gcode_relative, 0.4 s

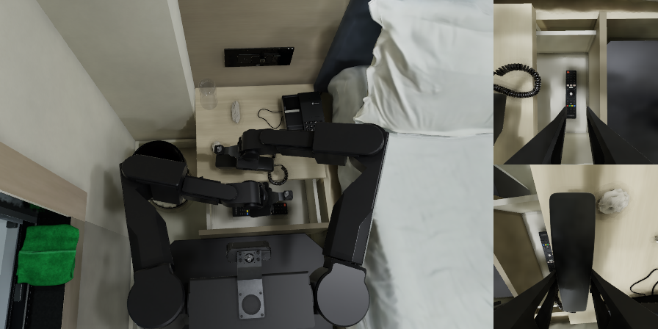R 416 -25 444, 1 8 -100, 99 -11 0, 46. L 269 -92 435, 0 -40 -92, -100 0 0, 30. Camera 50 38 1548, 31 -6 -95, -6 -100 4

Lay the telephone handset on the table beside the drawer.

T1 G91 G1 X-1.5 Y0.3 Z-28.0 A-0.3 B0.1 C3.3 S29.8
T2 G91 G1 X0.0 Y0.0 Z0.0 A0.0 B0.0 C0.0 S30.4
